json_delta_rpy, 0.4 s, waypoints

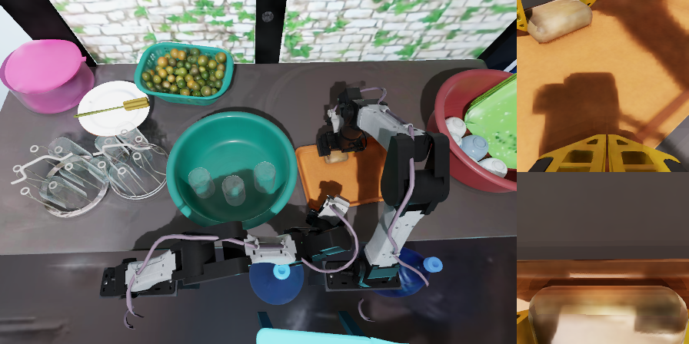R 383 -285 22, 5 4 -100, 12 -99 -3, 75. L 198 -247 28, 78 -48 -40, -53 -85 1, 0. Camera -24 -17 823, 39 -1 -92, -3 -100 0

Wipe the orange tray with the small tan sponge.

{"right": {"position": {"x": 8.1, "y": -55.8, "z": -2.3}, "rotation": {"roll": -1.4, "pitch": 0.2, "yaw": 1.4}, "grip": 0.36}, "left": {"position": {"x": -4.8, "y": 8.7, "z": -28.2}, "rotation": {"roll": 3.6, "pitch": 1.6, "yaw": -0.9}}}
